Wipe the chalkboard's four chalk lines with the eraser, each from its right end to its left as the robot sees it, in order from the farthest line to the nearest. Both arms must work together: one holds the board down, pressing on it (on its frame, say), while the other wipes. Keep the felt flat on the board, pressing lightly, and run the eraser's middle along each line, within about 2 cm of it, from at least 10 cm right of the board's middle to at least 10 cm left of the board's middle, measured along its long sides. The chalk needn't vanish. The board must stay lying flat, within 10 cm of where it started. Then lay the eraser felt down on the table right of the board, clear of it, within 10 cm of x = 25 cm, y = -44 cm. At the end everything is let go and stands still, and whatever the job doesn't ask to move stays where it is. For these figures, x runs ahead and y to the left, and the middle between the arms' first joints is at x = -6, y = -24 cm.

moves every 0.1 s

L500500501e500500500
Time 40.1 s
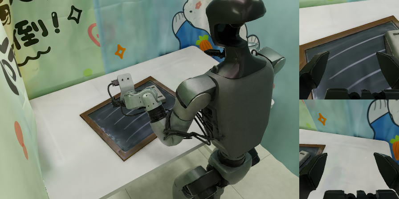C542 R571638484429533562568506574082e604648424 L481661429474561575595501532082e522652376

L500499504500501501500e499500500
L501498508500503503500e498499501
L503496513501505505500e497499501
L504493518502507506500e496499502
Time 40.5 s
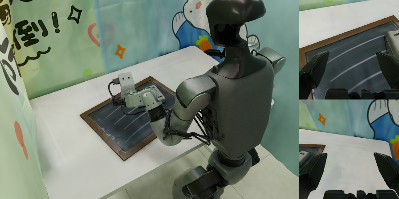C542 R571638484429533562568506574082e604648424 L481661431474560576595505530082e521652376

L506491522503508508500e495498502
L507490526503509509500e494498503
L510489529504510509500e493497503
L512487532505510510500e492497504
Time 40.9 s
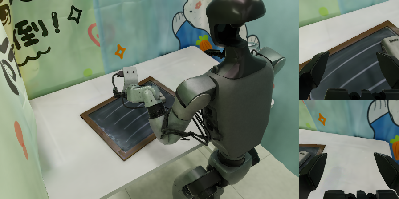C542 R571638484429533562568506574082e604648424 L483657440475554580597514521082e519651377

L516486534506511510500e492497504
L520484536508511510500e492496504
L522483536509511509500e492496504
L527483536510511507500e492496504
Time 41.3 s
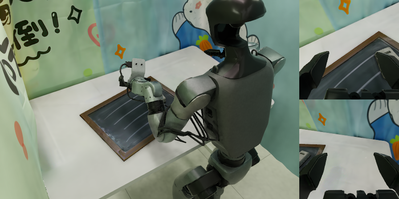C542 R571638484429533562568506574082e604648424 L489653451479545587596524511082e517650378

L529482534511510505500e491495505
L531483532511509503500e491495504
L532483529512508501500e491495504
L532485525511506499500e491495504
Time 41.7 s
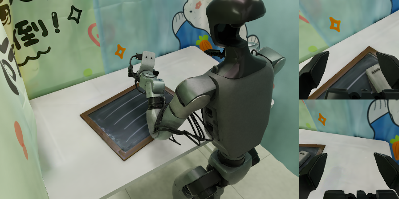C542 R571638484429533562568506574082e604648424 L499648462485533593596528506082e514649379

L533487522510505497500e491494504
L531490518509503495500e491494505
L527494514507500493500e492494504
L524498510505499491500e492494504
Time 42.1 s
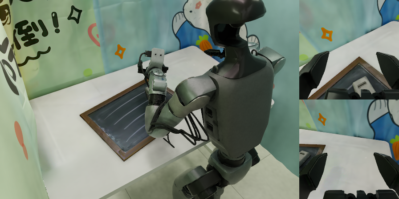C542 R571638484429533562568506574082e604648424 L508645468488525596597523506082e511647380

L519501507503497489500e492494504
L515506503501495489500e492494503
L512510501498493488500e492494503
L508513498496491489500e492493503
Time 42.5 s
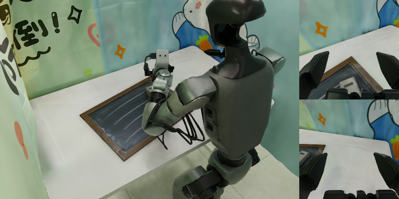C542 R571638484429533562568506574082e604648424 L513648469485526595599513512082e508645381

L505517495494491489500e493494503
L502520492492490489500e493494502
L498520491491489490500e494494502
L496520489490488492500e494494503
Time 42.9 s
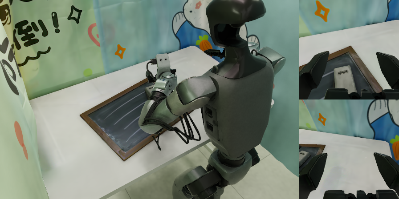C542 R571638484429533562568506574082e604648424 L514656465477539589597502524082e506643382

L495521487490488493500e495495502
L494519487490489494500e495495502
L494517487491490495500e496496502
L493514489492491497500e496496502
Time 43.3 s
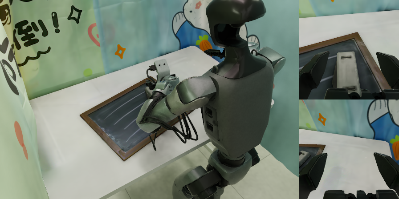C542 R571638484429533562568506574082e604648424 L513664460469552580593501536082e504641382

L494511490493492498500e497497502
L494506493495494498500e498497502
L495502496497496499500e498498501
L496499499e499498501
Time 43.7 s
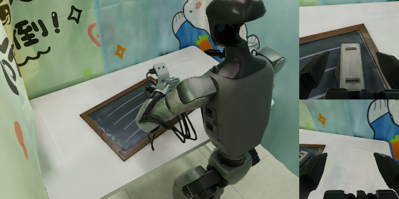C542 R571638484429533562568506574082e604648424 L512667457465558574591502541082e504641382

L497497502
L497496502
L496496502
L497495503
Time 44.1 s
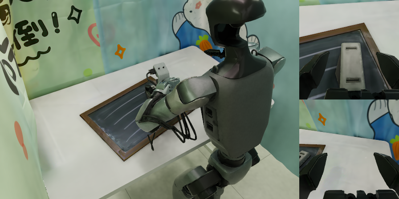C542 R571638484429533562568506574082e604648424 L512667457465558574591502541082e504641382

L497496502
L498497502
hold
hold
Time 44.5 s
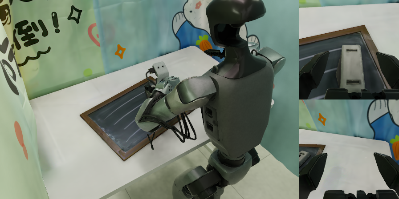C542 R571638484429533562568506574082e604648424 L511667458465557574591502542082e504641383

hold
hold
R494505497499495499460 L500509499500499500500
R487510494498491498460 L500518498500497500500
R478518489498484496460 L501525498
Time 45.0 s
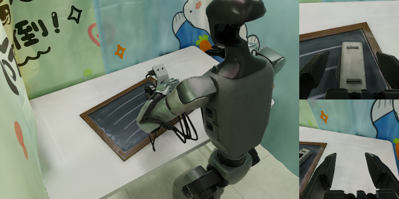C542 R569640483427535558563505577043e604648424 L511670457463558573590501544082e505642382

R472521485498479495460 L500526499501498501500
R469523484498477494463 L500522500
R468523483498477494479 L501518500
R469524483498477493500 L501511500
